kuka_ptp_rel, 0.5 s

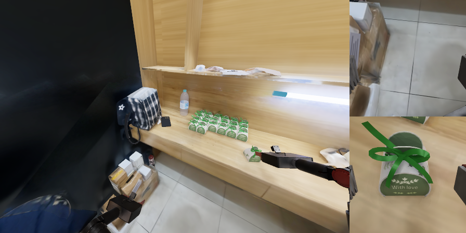R joints 114 -57 -72 -114 35 89 0, 528 -485 118, 81 -2 -58, -3 -100 0, 69. L joints -66 -91 125 -116 22 54 -11, 431 223 -161, 63 -24 -74, -36 -93 0, 70. Torso joints 441. Base. Camera 102 -1 591, 87 1 -49, 1 -100 0

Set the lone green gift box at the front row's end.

R: PTP_REL {A1 4.04, A2 -3.20, A3 -5.62, A4 13.66, A5 -4.02, A6 -10.38, A7 -4.46}
R: GRIP(64.9)
